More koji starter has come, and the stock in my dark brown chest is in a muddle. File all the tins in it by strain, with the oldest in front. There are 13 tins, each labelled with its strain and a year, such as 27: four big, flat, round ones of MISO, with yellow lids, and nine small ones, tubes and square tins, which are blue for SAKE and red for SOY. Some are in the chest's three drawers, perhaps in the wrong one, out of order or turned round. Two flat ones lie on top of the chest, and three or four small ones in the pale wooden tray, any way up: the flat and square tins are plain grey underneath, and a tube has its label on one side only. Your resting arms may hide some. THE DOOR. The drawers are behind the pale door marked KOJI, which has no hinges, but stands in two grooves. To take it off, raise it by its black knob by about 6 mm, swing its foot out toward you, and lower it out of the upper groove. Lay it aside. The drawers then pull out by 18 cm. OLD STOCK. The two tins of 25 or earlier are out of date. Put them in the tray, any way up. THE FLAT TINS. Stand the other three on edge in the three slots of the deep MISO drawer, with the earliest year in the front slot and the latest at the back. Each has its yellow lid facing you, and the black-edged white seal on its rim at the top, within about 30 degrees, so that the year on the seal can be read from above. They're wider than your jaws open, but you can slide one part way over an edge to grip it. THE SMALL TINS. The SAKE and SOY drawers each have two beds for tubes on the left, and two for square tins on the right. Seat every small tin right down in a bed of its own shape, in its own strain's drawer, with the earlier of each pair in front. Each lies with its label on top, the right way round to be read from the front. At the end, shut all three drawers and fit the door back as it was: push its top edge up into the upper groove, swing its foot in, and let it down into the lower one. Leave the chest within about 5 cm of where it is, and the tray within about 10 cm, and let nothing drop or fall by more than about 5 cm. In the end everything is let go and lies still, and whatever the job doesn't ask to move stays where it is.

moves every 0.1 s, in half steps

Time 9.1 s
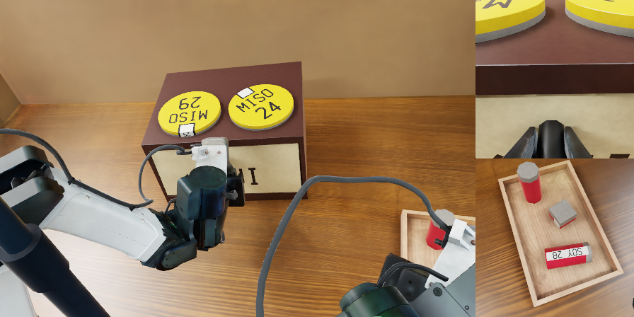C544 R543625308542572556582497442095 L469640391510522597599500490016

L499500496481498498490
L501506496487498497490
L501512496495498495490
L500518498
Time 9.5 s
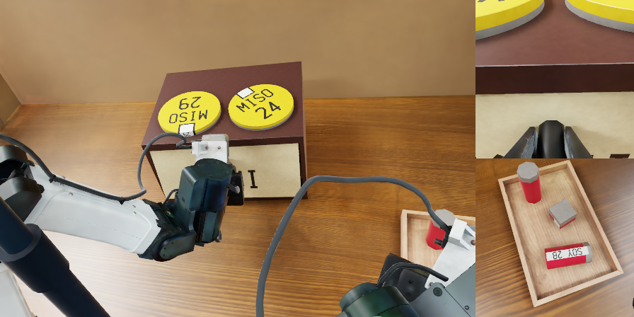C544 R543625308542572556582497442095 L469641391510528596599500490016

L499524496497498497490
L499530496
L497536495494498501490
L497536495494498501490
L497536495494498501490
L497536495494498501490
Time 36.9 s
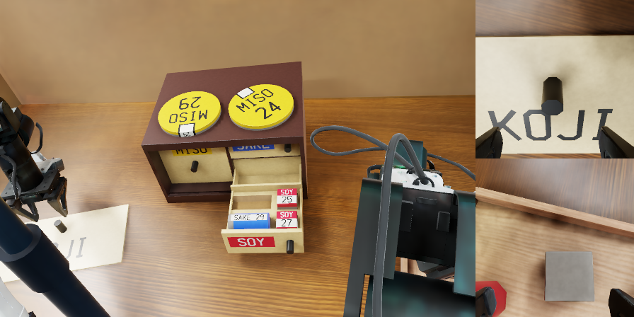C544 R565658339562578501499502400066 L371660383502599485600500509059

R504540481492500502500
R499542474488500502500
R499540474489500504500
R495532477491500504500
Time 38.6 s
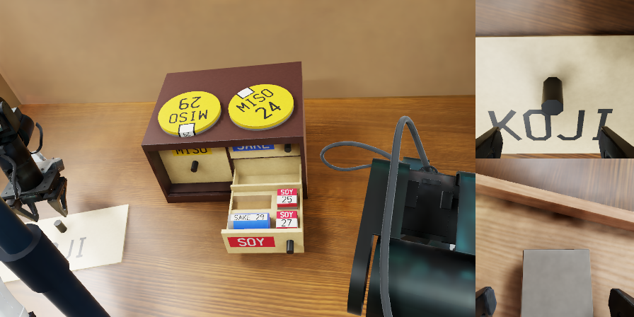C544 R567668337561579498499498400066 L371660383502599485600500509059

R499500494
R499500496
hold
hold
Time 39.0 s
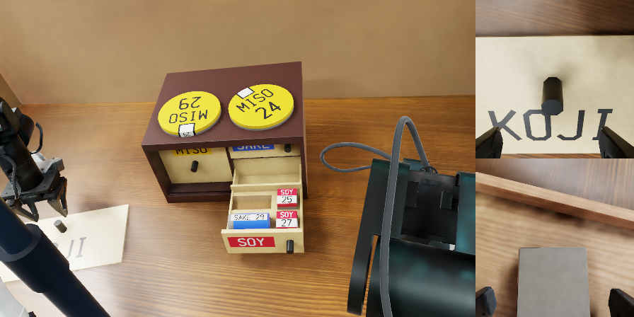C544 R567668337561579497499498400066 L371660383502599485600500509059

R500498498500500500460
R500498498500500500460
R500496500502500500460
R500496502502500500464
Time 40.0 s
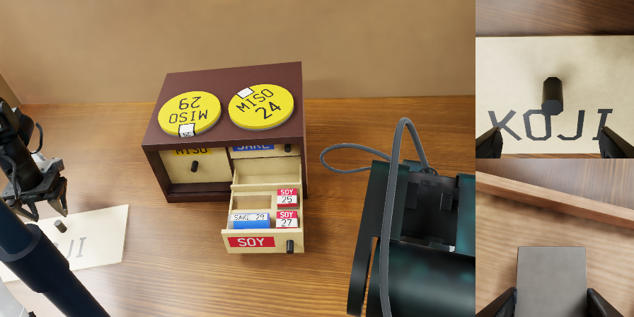C544 R566668336561579497499497400037 L371660383502599485600500509059

R500498502
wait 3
R503484505504500499490 L528486506508496488526
R504470509507500496490 L553470511517494474526
R504472509507500496490 L553470511517492474512
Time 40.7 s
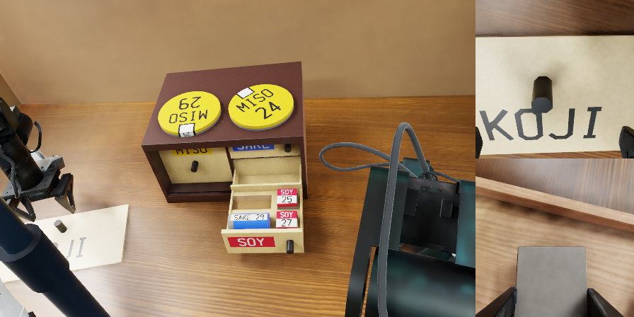C544 R566666336561579498499499400037 L373659383505599487599496510085

R502452510502500500490 L565464509520492469500
R500432508497500503490 L575466507522492467500
R505424523 L570470503518492468500
R489426523513498505490 L575464505519492465500
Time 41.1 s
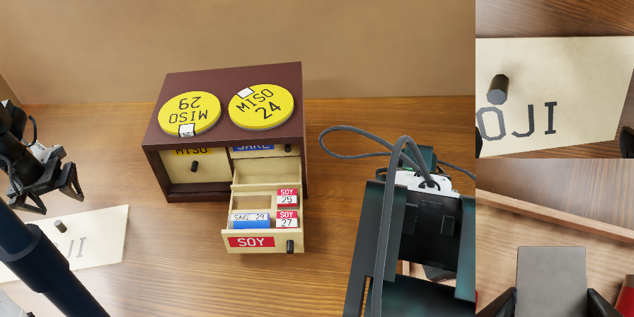C544 R565658334560580495499495400037 L382653385520598500597480513085

R464438502512498518490 L578462504521492463500
R458450497512498520490 L574466501517494466500
R449450521520498526490 L578462500519492463500
R435452532519496533490 L582460499520492461500
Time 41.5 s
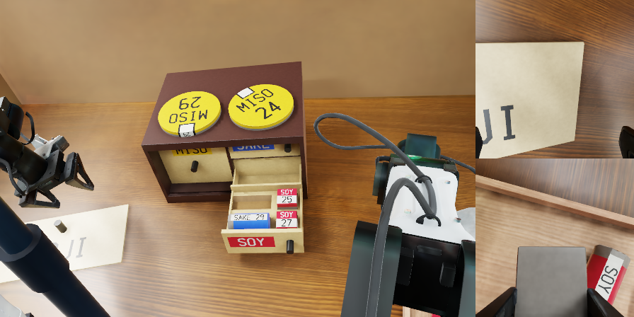C544 R558651330550587496500495400037 L391648385534593512593465513085

R440458537519496531490 L573466495517494464500
R436456546521496532490 L576460494516494462500
R428454548520496537490 L578460492518492459500
R434456547519496533490 L574464490515494464500
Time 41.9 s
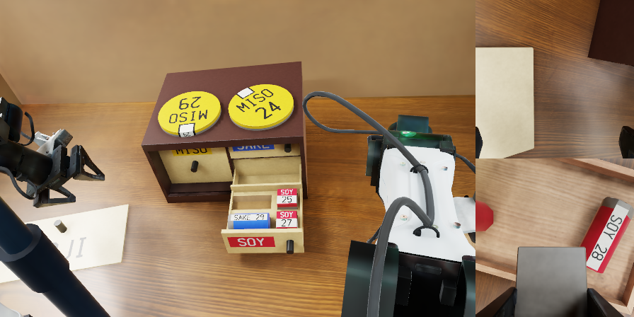C544 R549645332534594501502500400037 L401643385547585524586450511085

R431454551520498535490 L575460486514494462500
R425452551519496539490 L577460486516494460500
R431456549518496535490 L570464483512494463500
R427458552516496537490 L571460479510494461500
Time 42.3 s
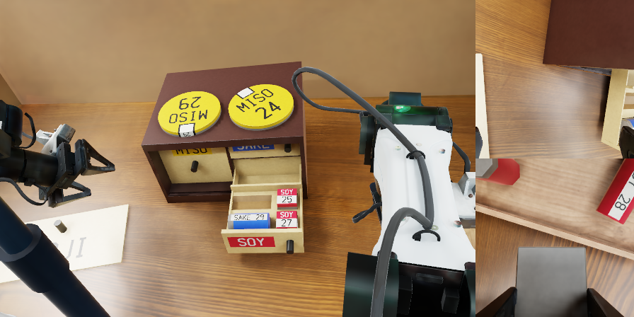C544 R539638337518598508503507400037 L410637384558574536577436507085

R421458552513496540490 L575460476512494459500
R429462550512496538490 L568464475509496463500
R425462551513496540490 L569464471508496461500
R419460552511496543490 L571464471508496460500
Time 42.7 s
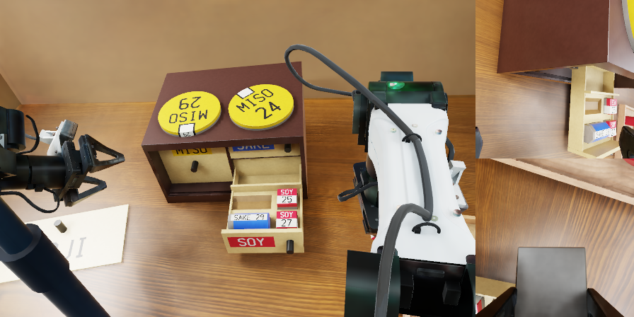C544 R530633341500599513503513401037 L419631383567558547566425499085

R425460551510496539490 L564470466504496462500
R421460552511496541490 L564470464502496461500
R417456552509494543490 L566470464504496460500
R423458549508494539490 L560476465499496465500
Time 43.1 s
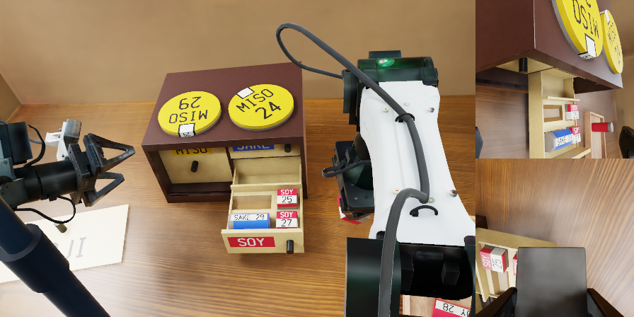C544 R520627347483597518502518402037 L430624379574539554552415489085

R421458550509494541490 L557478461496496464500
R416456548509494543490 L556478466501492465500
R422458547509494541490 L549486469498492470500
R418454548507494543490 L545488472495488468500
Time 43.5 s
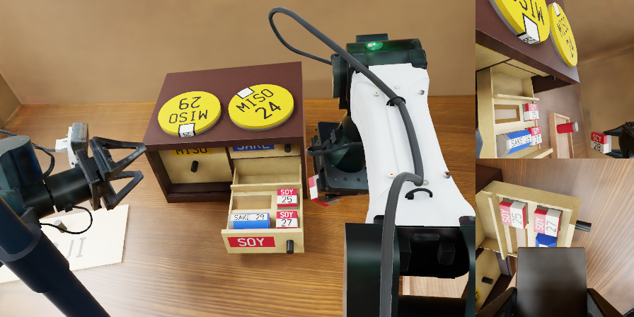C544 R510621353466592521501523403037 L440617373580520556537409481085

R416450548508494545490 L546486476499486467500
R420454546507494541490 L540488477500486471500
R418452546507494543490 L537490480500484471500
R415448553510494545490 L539486480502484471500
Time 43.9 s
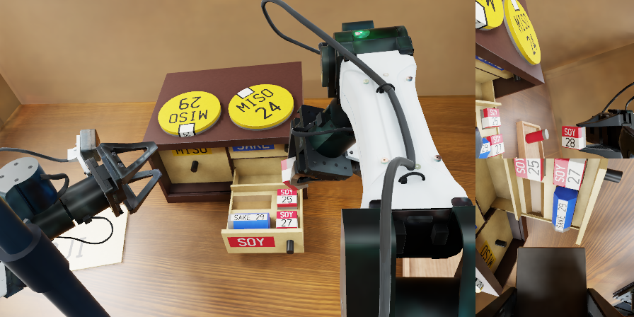C544 R500616358450583524499527404037 L449611367582502558521406473085

R421450550507494541490 L535488482502484473500
R420448548505492544490 L534488487503482475500
R421448550507492543490 L537494490501480477500
R422450547507492541490 L535500493500482480500
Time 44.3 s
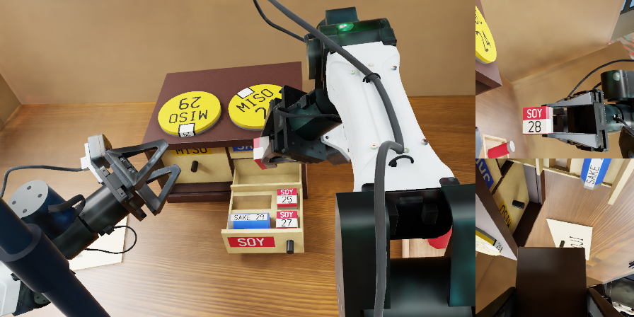C544 R490610365436572527496531405037 L458604361579483559505406466085

R441462531503494532490 L517512503498482488500
R448466525500494529490 L510518518493484497500
R453466528501494526490 L509516523494488501500
R453468528501494526490 L515508521496494501500
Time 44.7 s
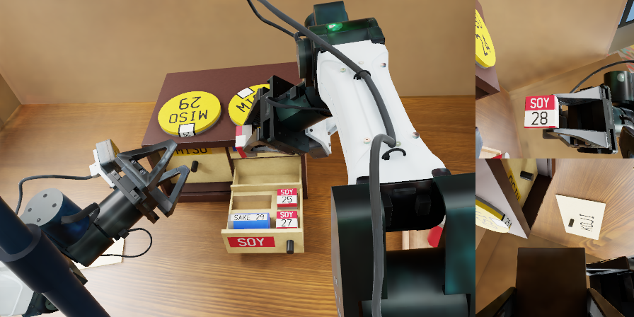C544 R484606368428564527493532406037 L460607362575482564505405468085

R456472526501494524490 L516496517
R461474520500494520490 L517486515
R465478520500492518490 L519480512
R467478519501494516490 L519480510503498495500
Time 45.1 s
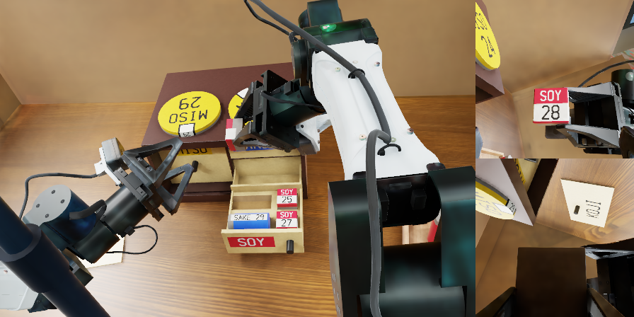C544 R481604370424559527491532406037 L462607364574483565506405469085

R468478521503494516490 L519482510
R467478519501492516490 L517482511
R470482514501492514490 L515482511
R474484514501494512490 L512482508
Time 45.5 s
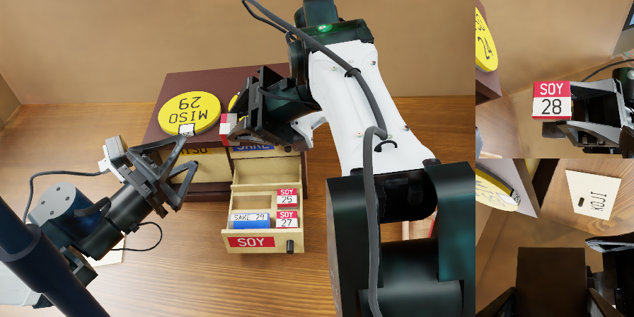C544 R479603372421555528490533406037 L463607365574483565506405469085

R478486511502494510490 L509484506
R479488508500494508490 L509486504
R481490508502494508490 L509486504
R481490508502494508490 L509486504
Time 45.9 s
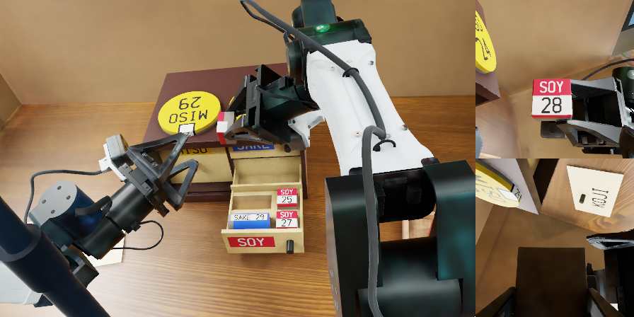C544 R478602373420554527490533406037 L463606365574482565505405468085

R485490507501494506490 L507488505
R491494506 L505494503
R497496503
hold
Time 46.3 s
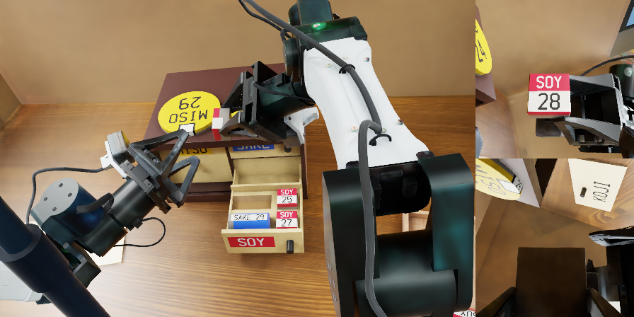C544 R477601374418552526491533406037 L464605366573481565505405468085

hold
hold
hold
hold
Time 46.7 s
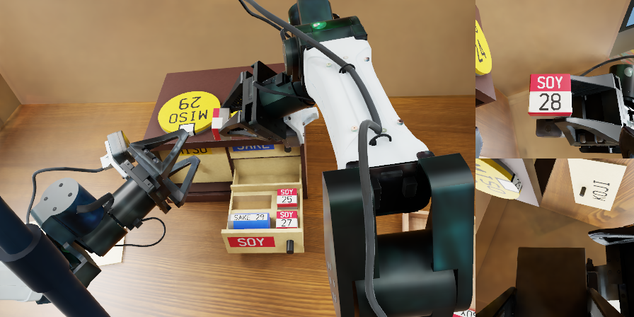C544 R477601373418552526491532406037 L464605366573481565504405468085

L517496511
L531496522
L532498524
L527498521
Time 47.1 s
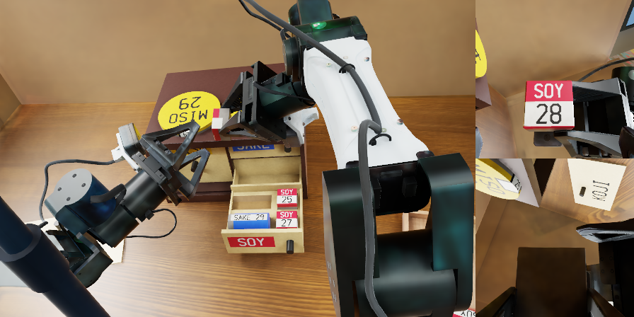C544 R477601373418552526491532406037 L469604369574481565504405468085

L520496518
L518496517
L513498512
L510500510
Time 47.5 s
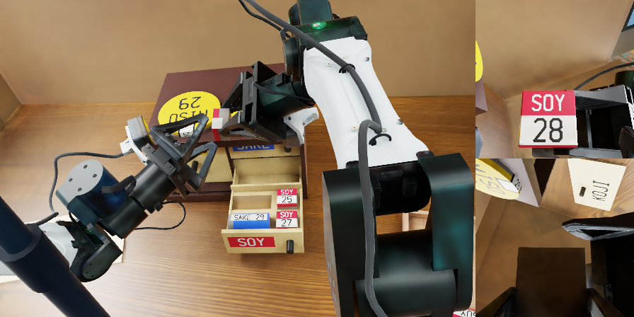C544 R477601373418552526491533406037 L472603372574481565504405468085

L510498510
L513500512
L513500512
L510500510
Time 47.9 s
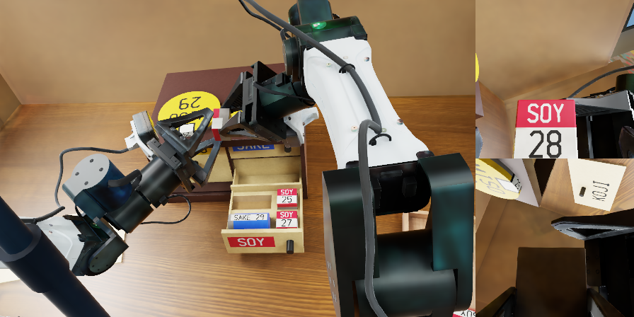C544 R477601373418552526491533406037 L474603373573481565504405468085

L505502505
L503504503
L500506502
L500504502
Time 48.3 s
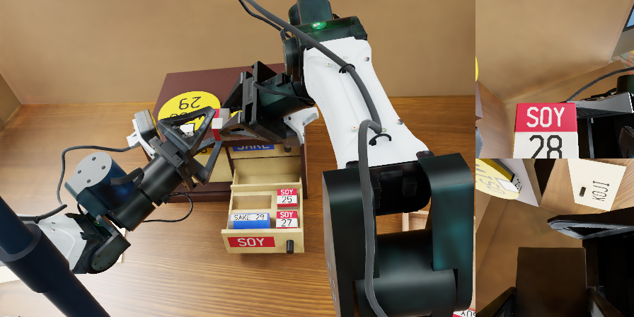C544 R477601373418552525491533406037 L474603374573481565504405468085

hold
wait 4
L500502500500502500460
L500502500500502500460
L500504500500500500460
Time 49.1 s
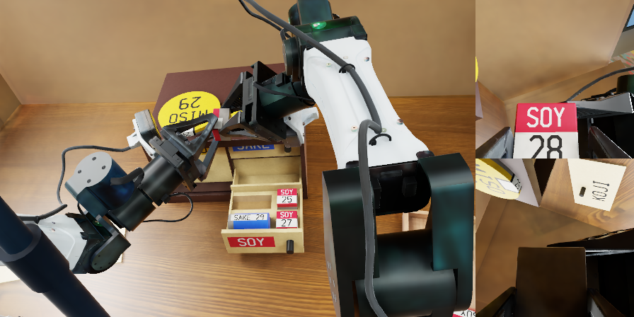C544 R476601373418552526491533406037 L474603374573481565504405468041

L500502500500500500460
L500498498500502500463
L500498498500502500464
L500498498500502500464
L501498496
L501498496
L501498496
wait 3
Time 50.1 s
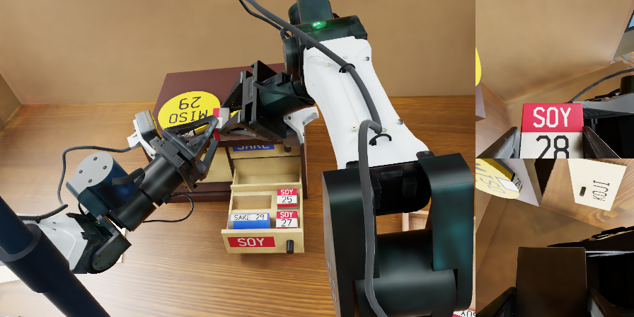C544 R476601373418552526491533406037 L474603374573482566504405468037

hold
hold
R500502500500500500526
R500502500500500500526
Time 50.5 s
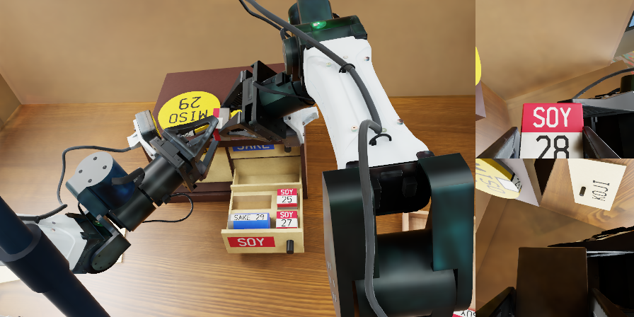C544 R477601373418552526491533406051 L475603374574482565504405468037

R500502500500500500522
L497498503
L495498505
L495498505
R525488491 L481502496500496502490
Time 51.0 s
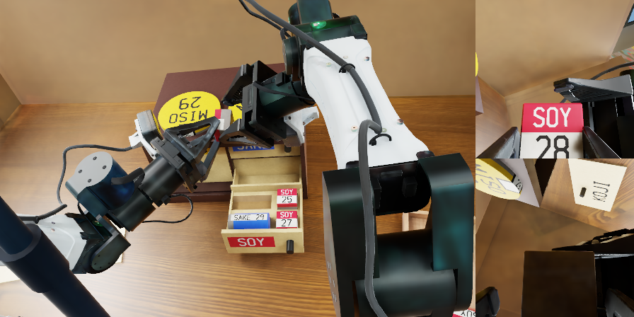C544 R477601373419552525491532406062 L475603373575482563504405468037

R550474483502498498500 L468506486501496504490
R570456481505498497500 L460514474500496508490
R554450497516498499500 L468528482498496511490
R536474505526490488500 L465532491500496527490
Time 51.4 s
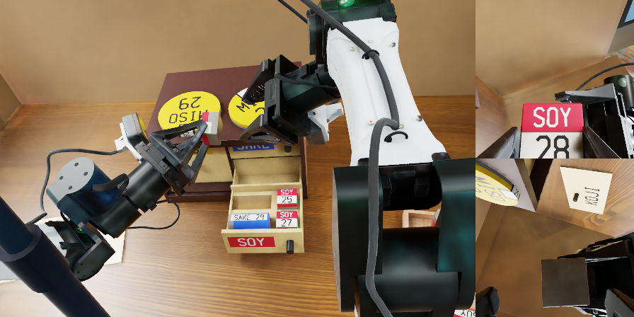C544 R485598370420555524492530405062 L470602370575483564506405468037

R523498503528482478500 L461536498500494541490
R522516508532480467500 L454522493506496548490
R523524511534480460500 L457510491512500548490
R521530512534480456500 L462502494515502550490
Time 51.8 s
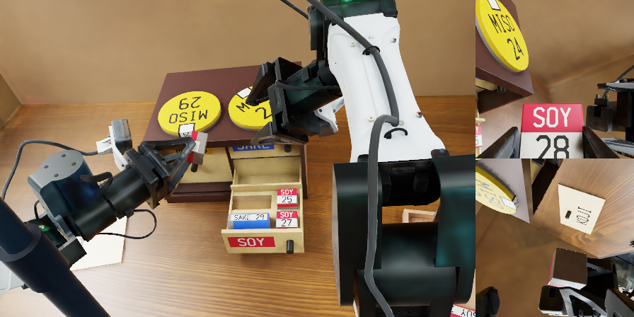C544 R488601370427564524506542410062 L462609368575507566532409473037

R519534512534480456500 L467486497518502547490
R515536513533480454500 L467480499518502547490
R514542507531480455500 L465484501519502549490
R515542501529482453500 L462486504519502549490
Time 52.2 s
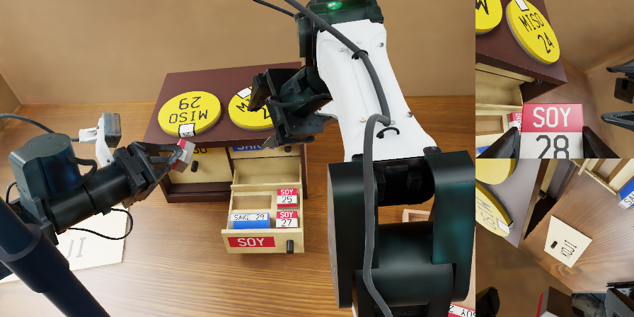C544 R489608373439574528526553419062 L456610367571526565555422471037

R516536497529482453500 L462488504519502551490
R518528496531482455500 L462488504517502552490
R520526498533482454500 L460488506517500552490
R520528498531482453500 L457488511517498552490
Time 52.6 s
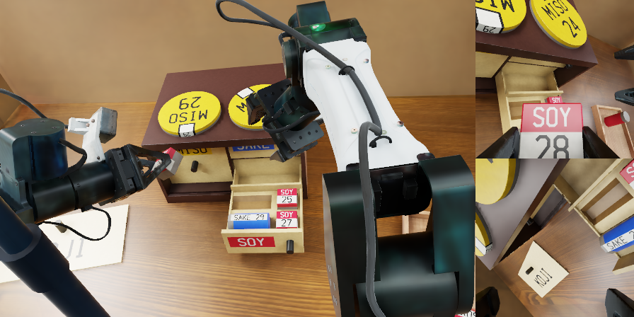C544 R490616375452581534545556431062 L450611364564544563573440468037

R520528496529482453500 L454490514518498554490
R520526498531482453500 L452492514518496554490
R522526497531482453500 L450496517516496556490
R522526497531482453500 L452502516514496558490
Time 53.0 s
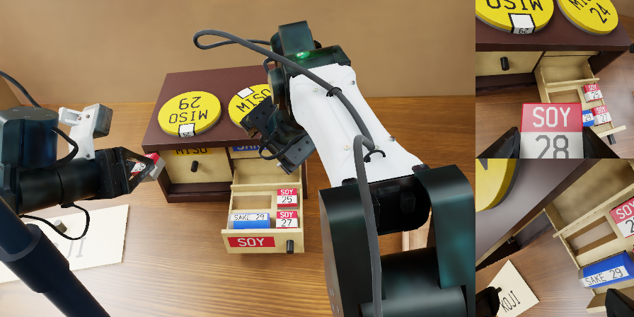C544 R491622376466584543564554445062 L442610364551557565586463465037

R524526497529482453500 L454504516514496558490
R524526499528482451500 L454504516514496558490
R524526499528484451500 L454504514512496559490
R522524499528484451500 L468500515511498543490
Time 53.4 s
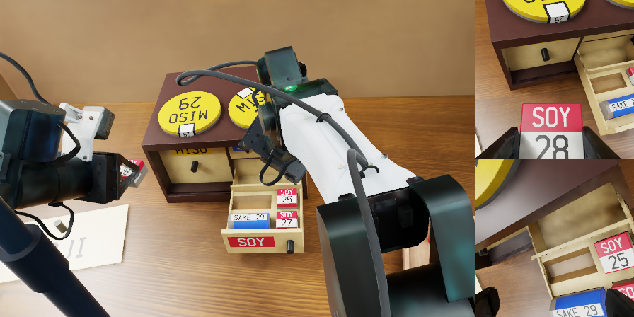C544 R492629377479583552580545460062 L435611364534566567593488465037

R524524499528484451500 L481496516510498527490
R525524501528484451500 L491498514507498515490
R526524499528484451500 L496500509504498511490
R526524499528484451500 L498502509502498510490
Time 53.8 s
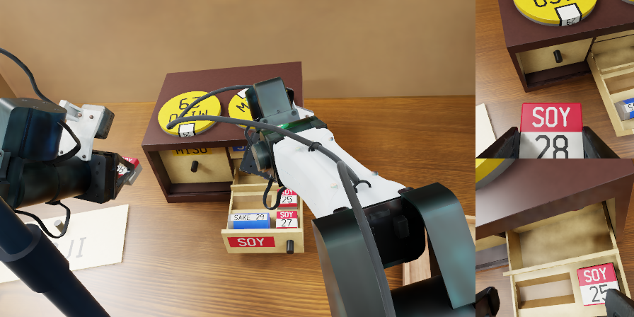C544 R494636378491577563592531475062 L434611365529566570594495465037

R526524497528484451500 L500502508502498508490
R524528497526484451500 L499502506501500506490
R524530497523486452500
R521520493514490462500
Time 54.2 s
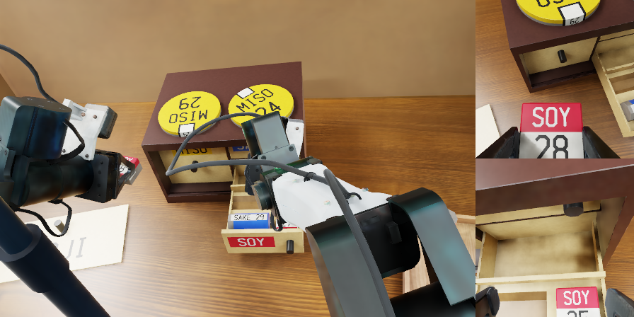C544 R496642379500568574598514488062 L433611365527566570594498465037

R519518492504496472500
R513518495498498482500
R509520496498500488500
R507524496496500491500
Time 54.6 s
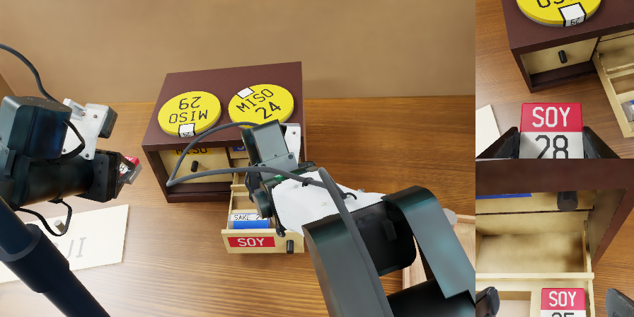C544 R497644379504567574599505490062 L433611365527566570594499465037

R505526495494502493500
R505524495495502495500
R505522495497502495500
R505520495497502495500
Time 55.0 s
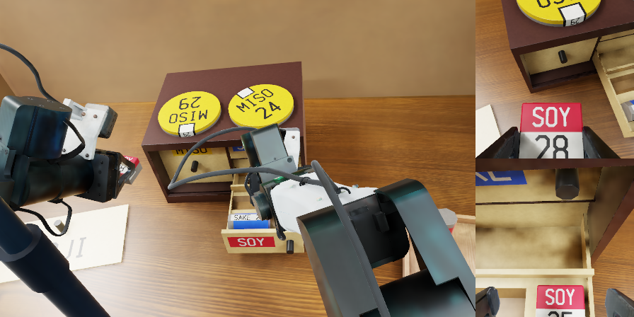C544 R497647379505568573599503490062 L433611365527566570594499465037

R505516495
R505510495
R505506495
R503506495
R503506495
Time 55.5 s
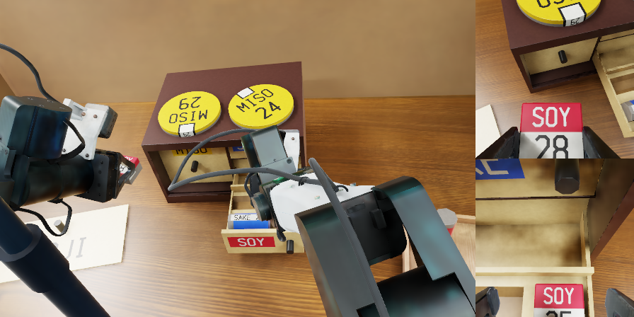C544 R497648379505569572600502490062 L433611365527566570594499465037

R503506495
R505506495
R503504497
hold
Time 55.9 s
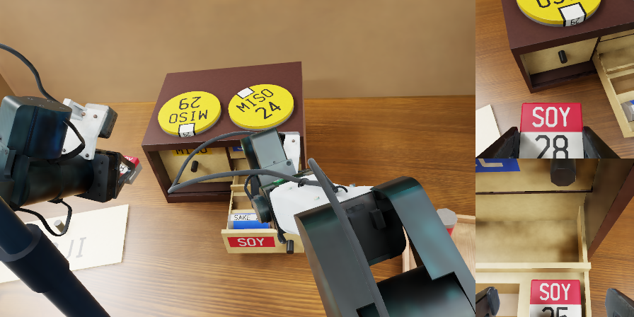C544 R498649378507569572599501490062 L433611365527566570594499465037

hold
hold
R500512498496500501500
R499524496494500499500
R499530496491498498500
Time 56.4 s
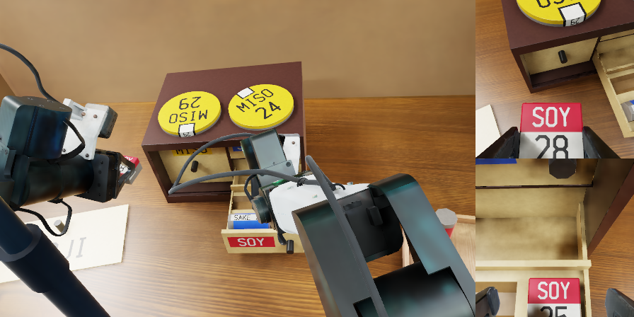C544 R498651378507571570599500490062 L433611365527566570594499465037

R499526496492498500500
R500520498494500499500
R500518498
R499520496494500499500
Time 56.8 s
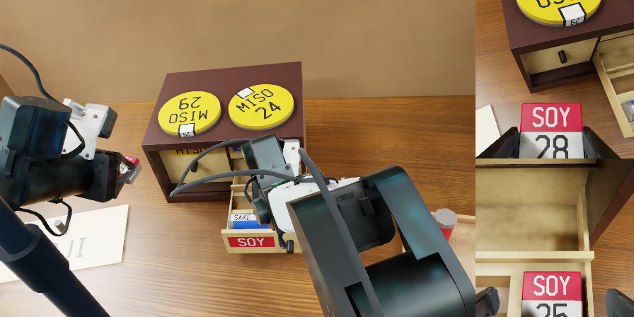C544 R498654377508573568599499490062 L433611365527566570594499465037

R499518496494500499500
R499518496494500499500
R500512498
R500508498
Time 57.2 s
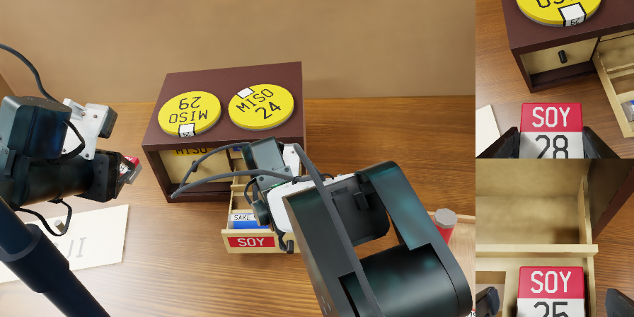C544 R498657377508574566599498490062 L433611365527566570594499465037

hold
hold
hold
R500502500498500500460
R500502500498500500460
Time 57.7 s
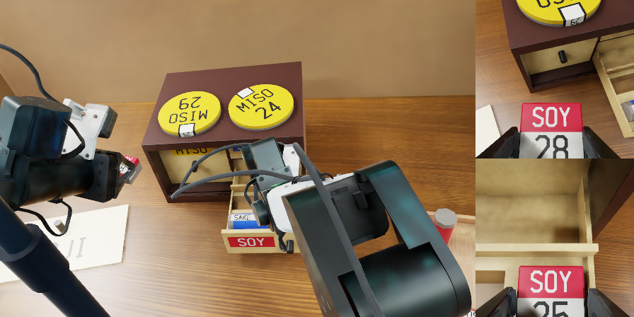C544 R498657377508574566599498490039 L433611365527566570594499465037

R500500500498500500460
R500500500498500500464
R500500500500500500464
R500500500500500500464
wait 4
R500484500502500502490
R498468500505500503490
